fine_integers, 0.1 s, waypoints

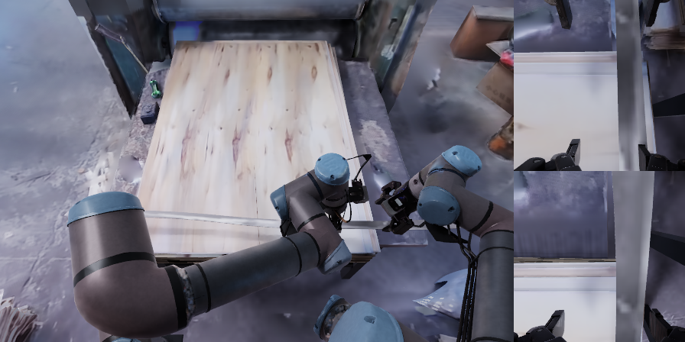R 380 -375 209, 0 27 -96, -100 3 1, 88. L 383 -231 196, 4 -22 -97, -100 2 -5, 60. Camera 8 6 1016, 56 1 -83, -1 -100 -1
37966,-37515,20872,-20438,21142,2847,8760,38273,-23098,19564,20959,-21483,2908,6010

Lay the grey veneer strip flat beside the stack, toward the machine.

37905,-34086,19667,-20468,21124,2806,8760,38301,-23054,19560,21013,-21425,2886,1981
